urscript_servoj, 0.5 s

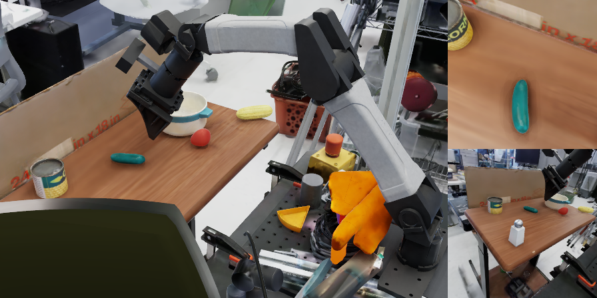R joints 1 132 121 -44 -13 -21, 554 33 96, 55 24 -80, 43 -90 3, 48. Camera -110 744 687, 47 -68 -56, -82 -57 0
servoj([0.0192, 2.3091, 2.1067, -0.7647, -0.2251, -0.3645])
rq_move(89)

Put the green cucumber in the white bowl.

servoj([0.0207, 2.3274, 2.1153, -0.7846, -0.2282, -0.3642])
rq_move(91)
